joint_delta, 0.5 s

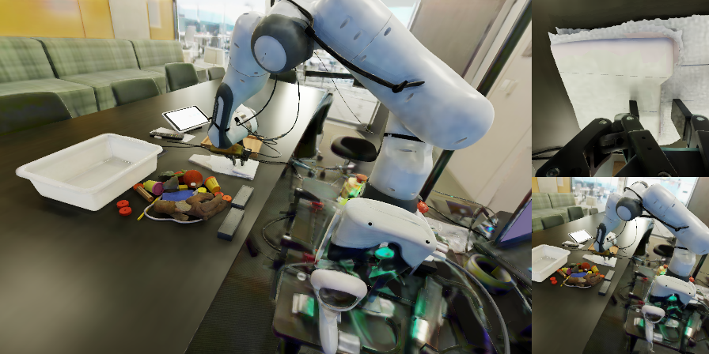R joints 8 60 -35 -107 21 159 56, 521 -341 33, -9 -35 -93, 99 3 -11, 37. Camera 197 566 560, 17 -84 -52, -95 -28 15

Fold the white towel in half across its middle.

R478497520501507528479464
